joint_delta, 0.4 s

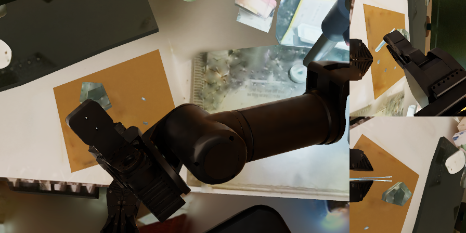R joints -40 -24 71 -114 -94 29 -79, 400 56 35, 57 18 -80, 30 -95 0, 17. L joints -63 47 -142 -118 44 -41 69, 313 53 29, 83 -44 -35, -43 -90 11, 0. Camera 174 23 750, 27 -14 -95, -46 -89 0

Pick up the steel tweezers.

R506492502498508494506499 L499500502501500501500500
